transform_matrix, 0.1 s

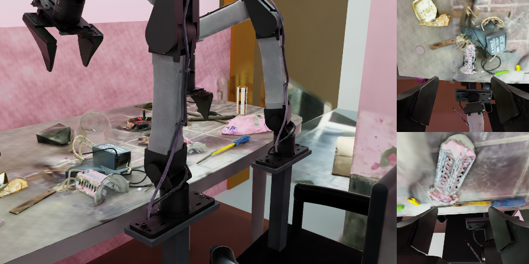R 258 -133 92, -1 0 -100, -9 -100 0, 86. L 274 281 309, 49 2 -87, 1 -100 -2, 87. Camera -558 813 443, 62 -73 -30, -76 -65 0
right matrix: 0.996 -0.087 -0.006 0.258 -0.087 -0.996 0.004 -0.133 -0.006 -0.004 -1.000 0.092; gripper: 0.086
left matrix: 0.873 0.009 0.488 0.274 0.000 -1.000 0.019 0.281 0.488 -0.016 -0.873 0.309; gripper: 0.087

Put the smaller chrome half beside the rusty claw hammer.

right matrix: 0.923 -0.385 -0.012 0.272 -0.385 -0.923 0.007 -0.117 -0.013 -0.002 -1.000 0.095; gripper: 0.087
left matrix: 0.873 0.009 0.488 0.274 0.000 -1.000 0.018 0.281 0.488 -0.016 -0.873 0.309
